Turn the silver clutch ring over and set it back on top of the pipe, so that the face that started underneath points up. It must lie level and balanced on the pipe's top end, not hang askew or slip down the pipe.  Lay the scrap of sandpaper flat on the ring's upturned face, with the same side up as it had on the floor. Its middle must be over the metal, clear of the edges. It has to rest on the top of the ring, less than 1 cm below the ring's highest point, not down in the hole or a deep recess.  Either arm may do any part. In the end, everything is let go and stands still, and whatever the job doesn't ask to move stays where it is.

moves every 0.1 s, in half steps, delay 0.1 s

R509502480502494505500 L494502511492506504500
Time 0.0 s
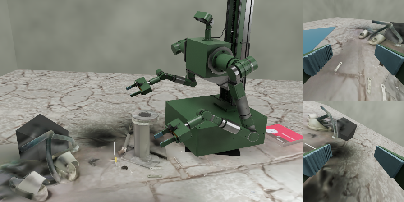C520 R454673790411533470459469586086e584673860 L506674596411536470468499595086e643686639

R515498459504486512500 L487502523487512506500
R522500444505480515500 L484504532484518509500
R525502437505478517500 L480504537481520510500
R516500455502484513500 L488506527487514506500
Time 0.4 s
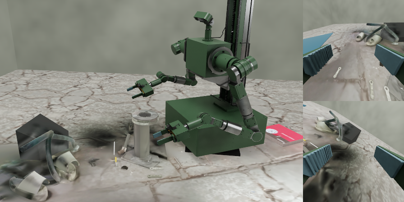C520 R458673781412526461453462580086e585672863 L503674601407527476477509597086e647685636

R516498455503484514500 L489504526486514508500
R523500442506478519500 L483504534479520511500
R516498461502486513500 L489506524486514508500
R514498462503486514500 L489504524486514508500
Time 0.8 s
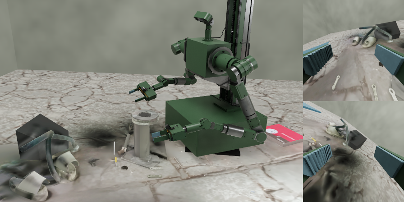C520 R463675771416519450447455572086e583670867 L500675607403519485489521597086e651683631

R521500442505476521500 L481502536481520512500
R525500439504474523500 L480504537478522513500
R524498441504476523500 L483504536476522513500
R521498442503476522500 L483504536477524515500
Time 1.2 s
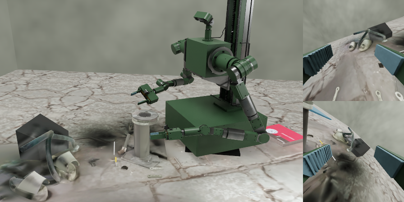C520 R468676760423510437443444560086e577669871 L497676615400508497500536593086e652681624

R521498444503474522500 L483504534477524515500
R520496446504474525500 L483502534477522515500
R519496447504476525500 L483502534477522515500
R519496449503476522500 L484502532478524513500
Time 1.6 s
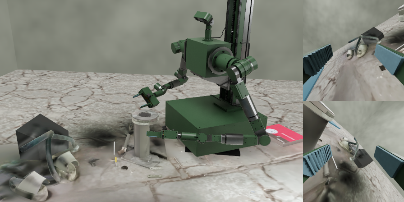C520 R474677748436500423443433547086e565670875 L493676622401498515511553584086e649680614

R518496451502474524500 L484500532479524516500
R517496453502474524500 L485500531479524516500
R517496453502476524500 L485500531479524516500
R515494454502476524500 L485500531477524515500
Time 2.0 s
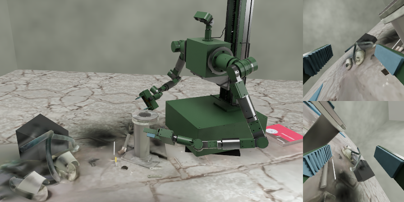C520 R478678738453492412448422535086e550670875 L490677630406491534519568570086e642678603

R514494456502474524500 L485500529479522516500
R515494459502474524500 L485498529479524516500
R515496459502474524500 L485498529479524516500
R513494460502476524500 L486500527479524516500
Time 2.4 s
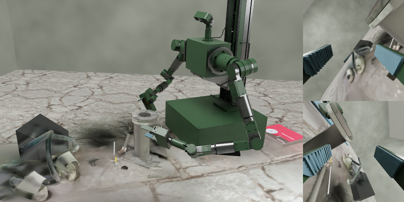C520 R483678729473487405456413524086e535669873 L487678637416487552521582554086e631676594

R513494460502476524500 L488498527479524516500
R514494462503474522500 L487496525479524518500
R513494464504474523500 L487498525481524517500
R512492466504474525500 L487498525481524517500
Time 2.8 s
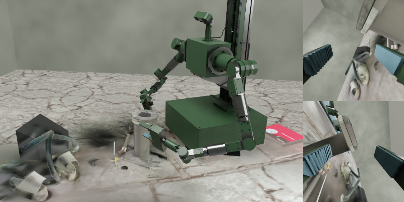C520 R486679721494487401468406514086e520667869 L485678643429488569518592535086e619672586

R510494466502474524500 L488496527479524516500
R510494467503474522500 L489496526479524516500
R510492472503476520500 L488496521484522515500
R505492481502486513500e480502473 L490494511490514509500
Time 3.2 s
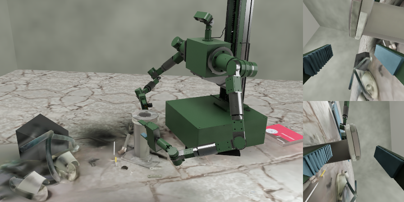C520 R489679715515491401482402506086e508665863 L483679649444492583511598517086e606668582

R504494482502488511500e492508476 L493494512491512507500
R506494483503486514500 L495496515490514509500
R505494485502486513500 L493496512491512507500
R503492486500488511500 L494496511493510506500
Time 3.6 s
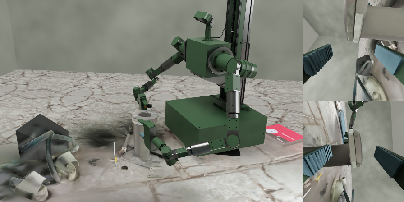C520 R491679712525495403491400502086e503664858 L482679651454496589506600508086e597665580

R501494492501494504500e506512483 L496496505496506505500
R501494492501494504500e511516483 L496496505497506503500
R504496489501492509500 L495498509494508504500
R504494489501490509500 L494496511493510506500
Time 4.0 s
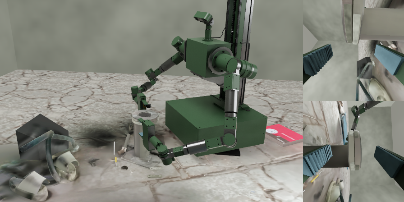C520 R491679710531498405496400501086e502665855 L481679653459499591503600503086e593663580

R502494490502490507500 L495496509494508504500
R500494494501496504500 L497496503
R501494496e509508493
R499496497e509510493
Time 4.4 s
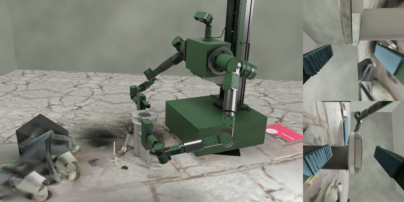C520 R491679709535500406500400500086e499665852 L481678654464501593500600499086e589662579

R501496496
R499494497
R499494497
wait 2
R513496483500500500491 L499498519500500500492
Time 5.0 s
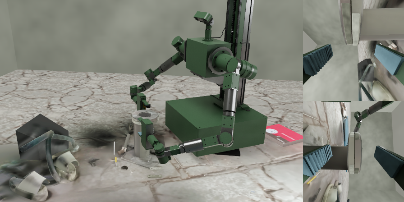C520 R491679709536500407500400500086e500666851 L481678654464501593500600499086e589662580

R524496468500500500491 L500494536500500500492
R527496456500498500488 L494496547502500501488
R522498451500500500490 L487498546502500501490
R514498469e515522469 L492498529
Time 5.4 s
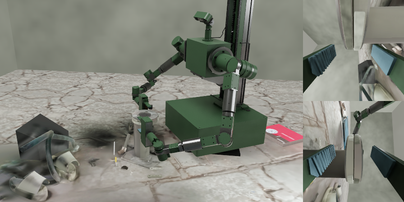C520 R496678701536500407499400500071e500667847 L480678662463500593500600500072e588663582

R510498478500500500492e520522475 L492498521500500500492
R515500471500498500493 L490500526500500500492
R509500482 L494500517
R503498491 L497500508
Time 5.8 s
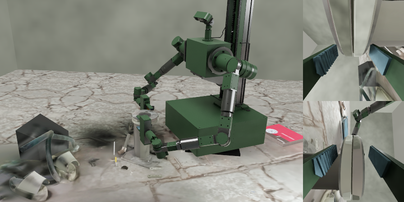C520 R499678696536500407500400500063e501670842 L478678667464500593500600500064e586665585

R502500490 L497500508
R502500494500502500460e514510492 L499500504500500500460
R500498500500500500460e514510497 L499498502500500500460
R500500500500500500460 L500500500500500500460
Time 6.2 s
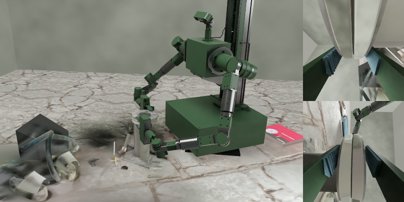C520 R498678694535501406500400500043e502671840 L478678668464500593499600500043e585665585

R503500499500500500462 L500500500500500500462
R502500501500500500462 L500500500500500500462
R500498500498500499462 L500500500500500500462
R500490500 L500490500
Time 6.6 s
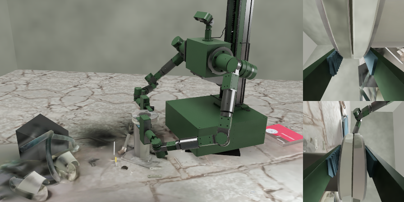C520 R498678694535500406500400500039e502671840 L478678668464500593499600499039e585665585

R500482500 L500482500
R500474500 L499474502
R500466500 L498464499
R500478500 L498476499
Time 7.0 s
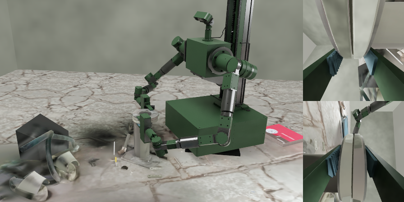C520 R499675695536501407499400499039e502671841 L478675669464502593500600498039e585664584

R500492500 L498492499
L500496500
L500496500
L498496499
hold
R500482500503502491490 L500494500504502489490
R501468498508502479490 L500490500508502479490
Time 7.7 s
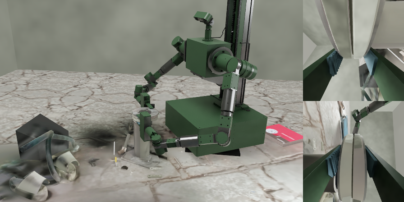C520 R499673694535501406497400498039e500670842 L478673669465502593502600499039e585663583

R499458497510502474490 L497490501510504472490
R496454499512504468490 L499492502512504466490
R494454498512504466490 L501490503512504466490
R495456496512504466490e486488503 L503494503513504464490
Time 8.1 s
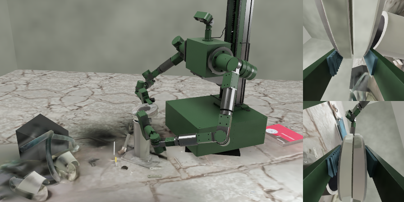C520 R498664694533501406474404490039e496666844 L478671669467502594525597507039e583660580

R492458497512506466490e491492501 L503494503512504466490
R492460497510504466490 L505496504510504466490
R489460496510504466490 L506496507511504464490
R487462495510504466490 L505496504511504464490
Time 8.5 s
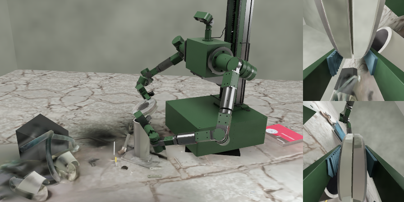C520 R497655693530501405448416483039e492662844 L479670670470502595551585515039e581657578

R485466495510504467490e491492497 L507498505510504466490
R485466495510506467490e496498494 L509498505510504466490e498504506
R484470496510506466490 L511498506510506466490e502508507
R482472496509504465490 L512500507510504466490
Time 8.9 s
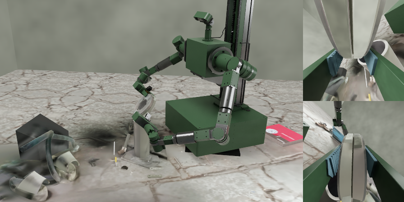C520 R494648692527501404427435479039e488659844 L481670671473502596573566519039e580655577

R481474495509504465490 L511500506509504465490
R479474494509506465490e501502492 L513500505509504463490
R478476496509506465490e508512490 L512498507509504465490e503506503
R478482496507504464490 L512500507509506465490e504510508
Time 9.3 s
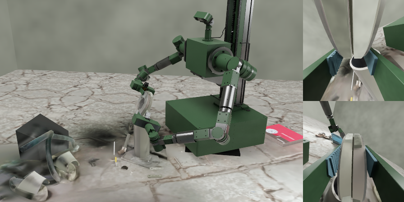C520 R490643691524502403411460478039e486657843 L483670672476502597589541521039e579654576

R476484496507504464490 L515500505509504465490
R478488496507506464490 L515500505509504465490
R476490496507506464490e507508492 L515500505509504465490
R474492497507506464490e510514491 L515500505507504464490e507508505
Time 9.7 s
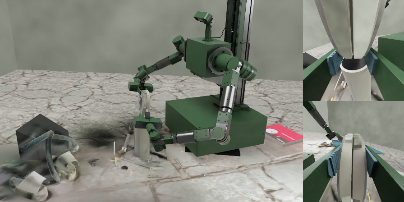C520 R486641691521502402403488479039e485656843 L486670674479501598597513521039e579654576

R475496497507506464490 L516500504507504464490e507514509
R474498497507506464490 L515500505507504464490
R474500497505506463490 L516500504507506464490
R473504499505506463490 L514500503507504464490
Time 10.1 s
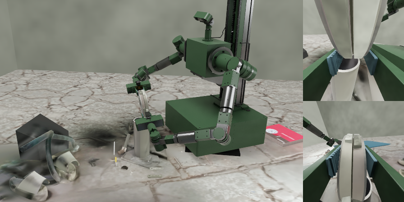C520 R482641690518502402403518483039e486657842 L490670675482502598597483518039e580654576

R473508499505506463490 L514500503507504464490e508512507
R475510499503506463490e508508496 L515500501506504466490e509516512
R475514499503506463490 L514502503504504465490
R475518499505506463490 L512502502505504463490
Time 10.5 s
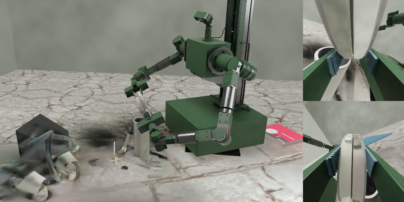C520 R478644690515502401412545488039e485657842 L493670675486502599588455513039e581655576

R477520500505506463490 L512500502505504463490e502506505
R477522500505506463490 L512500502505504463490e505512508
R474522501505506463490e473462509 L512502502504504465490
R478526501503506463490 L511502500504504465490
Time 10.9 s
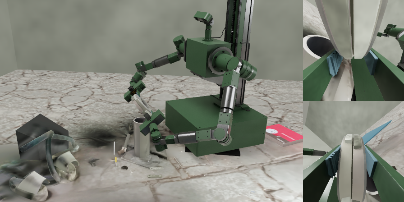C520 R474649690512502401428569493039e479648845 L495670676489502599571431509039e581655576

R480530501504506461490 L509502499504506465490e500506506
R480532501504506461490 L509502499502506465490e500512511
R484534503501506462490 L508502501502504465490
R486536503501506462490 L507504498502504465490
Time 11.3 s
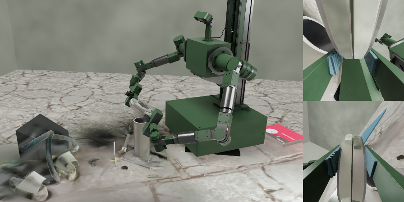C520 R471656690508502400450587497039e478647845 L497670676492502600549413505039e581655577

R489540502504504461490e504506499 L507506498502504465490
R489540502504504461490 L504504499502504465490e498508510
R491524501501504479490 L503502499501502481490e503516514
R494520500500504483490 L503504499501502485490
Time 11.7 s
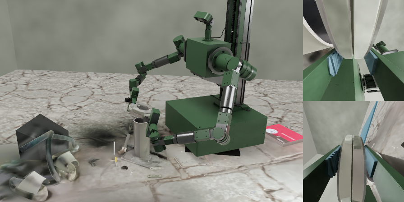C520 R469664691506502400475597500039e480649845 L498671676495502600524403503039e579654577

R493526502500504477490 L503506499501504479490
R496526501501504479490 L503504499501502481490
R496518501501502485490 L503502499500502487490
R496514501500502487490 L503504499502502490490
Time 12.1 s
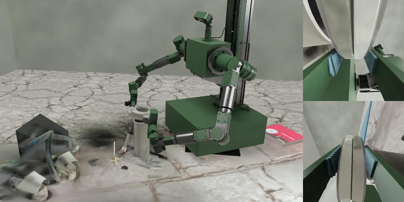C520 R469669691504501400488599501039e481652844 L498672675496502600510401502039e579654577

R497512501500502489490 L503504499501502492490
R497510501499502491490 L502502501500502494490
R496510501501502492490 L500502500500502494490
R496510501501502492490e498498499 L501502498500502494490
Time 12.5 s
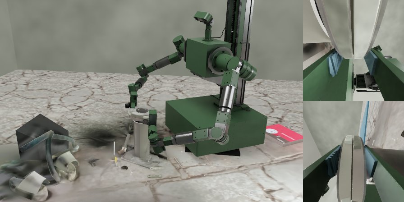C520 R469671691503501400495600501039e483653844 L498672675497501600504400502039e578654577

R496508501500502494490 L503504499
R496508501500502494490 L502504501499500496490
R496506501
R497500501
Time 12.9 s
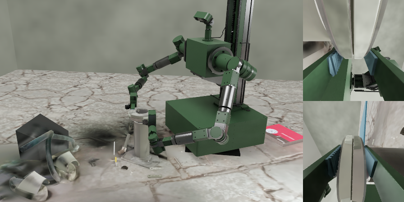C520 R468673691502501400499600501039e483654844 L498673675497502600499400502039e577654577

hold
R496500501
R496500501
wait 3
R494508500 L500506500
R492514499 L498514499
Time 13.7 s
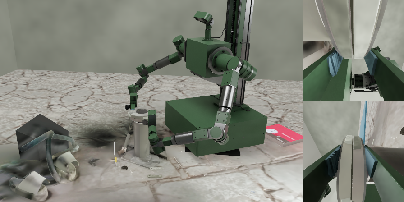C520 R468674691502501400499600501040e483654844 L498673675497502600499400502039e577654577

R494514500 L498516499
R496514501 L498514499
R498510499 L500510500
R496508501e497498497 L502508501
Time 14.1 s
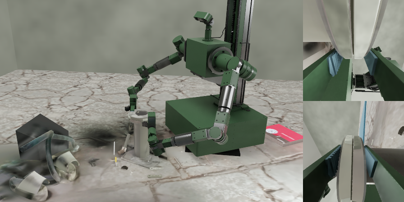C520 R468676691502501400499600501040e484656843 L497676675497502600499400502039e577655578

R496508501e496496499 L502508501
R498508499 L503510499
R496510501 L503510499
R496508501 L500508500
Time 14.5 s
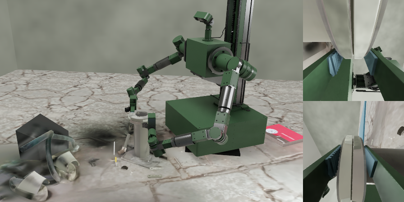C520 R468678691502501400499600501039e484656843 L498678675497501600500400501039e577655579

R497504501 L500504500e501508509
R497502501 Le502508507
R496502501
R496504501 L502504501
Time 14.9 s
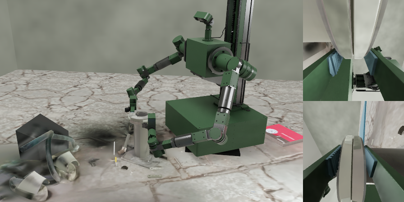C520 R468678691502500400500600500039e485656843 L497678675498501600500400501039e577656580

R497502501
hold
R496504501
hold
R498502499500500500526 L500500500500500500527
R498502499500500500526 L500500500500500500527
R497502501500500500519 L500500500500500500519
hold
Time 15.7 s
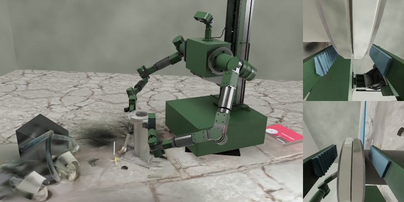C520 R467678691501500400500600500064e485656843 L498678675498501600500400501065e577656580

hold
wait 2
R499500525 L501500475
R499500551 L501500449
R498500559 L500500442
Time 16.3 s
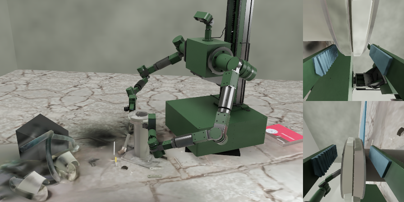C520 R466677694502500400499600500064e485656845 L498677672498501600500400501065e577655579

R497502554 L500500447499502502500
R496502545 L501500456
R498500535 L500500464
R499500527 L499500480498504506500
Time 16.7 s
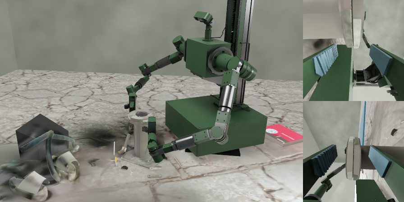C520 R466677705502500400500600500064e488654854 L498678661499501600501400501065e577653576

R500502523 L498500493496506511500
R499500519 L499500496497506509500
R498500516 L501500496497504508500
R500500513 L501500498498504506500
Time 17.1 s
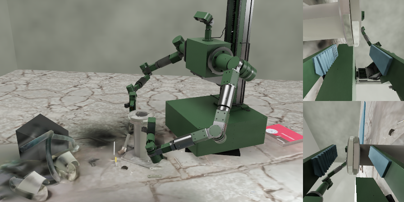C520 R466677709502500400500600500064e490653858 L498677658502503600508400503065e575651576

R500500511 L499500497499504504500
R500500511 L498500499498502506500
R499502508 Le502508507
L499502496497506509500e490504511
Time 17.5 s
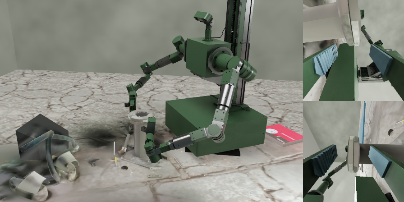C520 R466677712502500400500600500064e491653860 L498678658504505600511401504065e574650576

L500502494494512517500
L499498497496508511500
L498498499
hold
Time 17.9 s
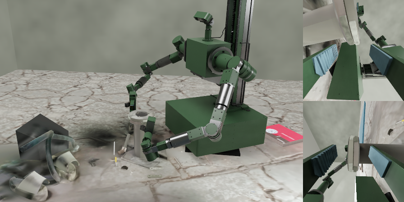C520 R466677712502500400500600500064e491653860 L497677657509508599520402506065e571650578

hold
hold
L499502497497504508500
L498502493495510515500
L495504492492514523500
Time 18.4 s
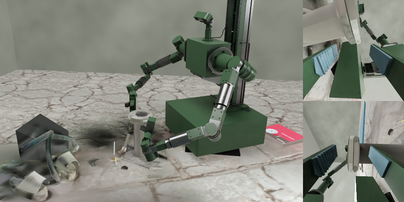C520 R466677712502500400499600500064e491653860 L498678656511510599524403507065e569649578

L491506490490518528500
L489506490489520530500e459486524
L489506490489520530500e462486522
L488508491490520528500
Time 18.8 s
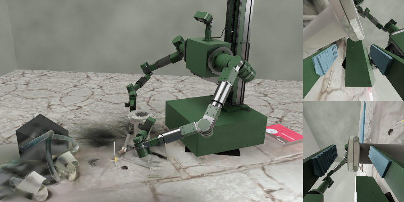C520 R466677712502500400499600500064e491653860 L496680654521521595545411509065e561645582

L486510491490518528500
L484510490490520528495
L484512490490520528495
L484512492490520528500
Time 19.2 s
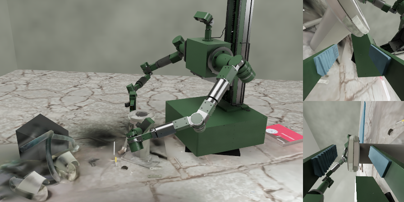C520 R466677712502500400500600500064e491653860 L493682652529534589565425507062e553639585

L482512491488522527500
L481512493490522528500e469482527
L479514492490522528500e473488526
L481518493490522526500
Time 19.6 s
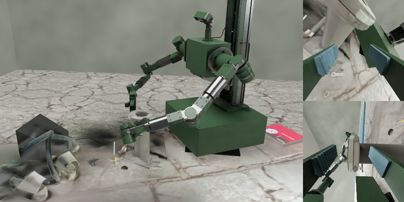C520 R466677712502500400500600500064e491653860 L490686650535548580581441500061e545633590

L479516494490522526500
L479518494490522528500
L479518492490522526500
L477520492490524526495
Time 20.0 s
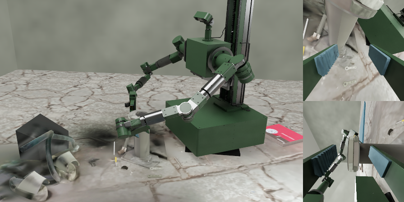C520 R466677712502500400500600500064e491653860 L486690648536561570591459489061e540629594

L477520494490524526495
L477520494491524524500e484494526
L477522494491526524500e485498529
L477522498493526525500
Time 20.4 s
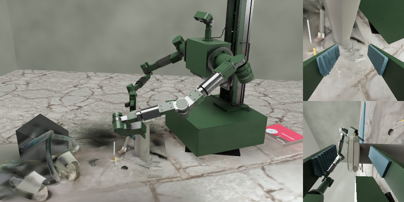C520 R466677712502500400499600500064e491653860 L481695646536573558593476473057e536626599

L475522497493526525500
L477524494492526523500
L476524496492526523500
L476524496492526523500
